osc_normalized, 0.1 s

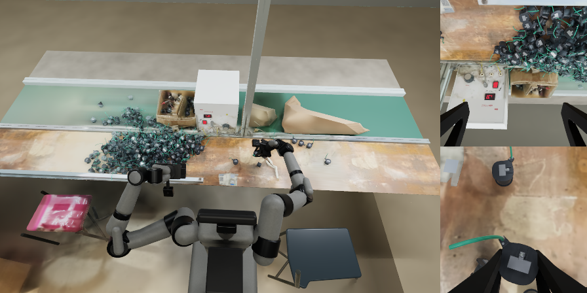R 532 -167 80, -2 58 -81, 100 4 1, 31. L 278 257 347, 56 0 -83, -2 100 -1, 89. Camera -178 6 1326, 51 4 -86, 6 -100 -1

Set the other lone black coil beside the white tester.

[0.000, -0.021, -0.028, -0.002, 0.002, -0.005, 0.47, 0.000, 0.000, 0.000, 0.000, 0.000, 0.000, -0.98]
